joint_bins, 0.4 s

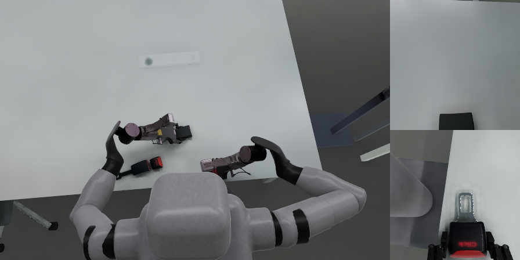R joints 20 59 -59 -118 6 29 48, 228 -92 20, -7 52 -85, 99 13 0, 53. L joints -19 29 35 -82 -4 15 -57, 411 36 19, 14 -78 -61, -99 -17 0, 49. Camera 25 -13 1211, 32 -1 -95, -8 -100 -1

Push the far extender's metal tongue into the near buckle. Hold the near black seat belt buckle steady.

161 113 135 152 130 129 164 143 128 128 128 128 128 128 128 129
